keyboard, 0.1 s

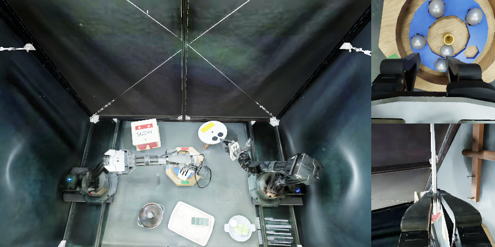R 211 1115 443, -53 32 79, 21 95 -24, 5. L 13 1164 289, 0 100 0, 43 0 90, 37. Camera 1247, 1 90 44, 100 -1 0

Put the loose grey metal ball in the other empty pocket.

R> x5 L> d3 w3 x2
